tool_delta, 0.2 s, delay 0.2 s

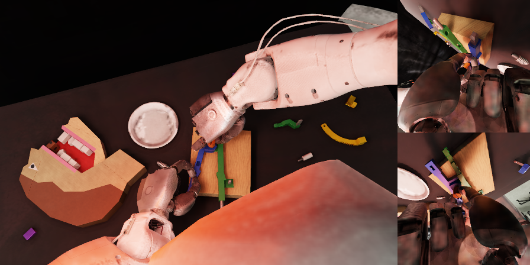R 31 712 257, -2 100 3, 99 1 13, 16, tips -48 -81 194, -48 -107 196, -28 -77 96, -8 -81 89, 9 -88 81. L -7 736 180, 59 70 39, -54 0 84, 0, tips -46 89 187, -45 95 187, -29 79 95, -10 81 92, 9 87 82. Camera 801, 0 93 37, 100 0 0

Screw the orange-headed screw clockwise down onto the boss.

R500501501506497500484t500500500i500500500m500500500 L502499501500501499500t500500500
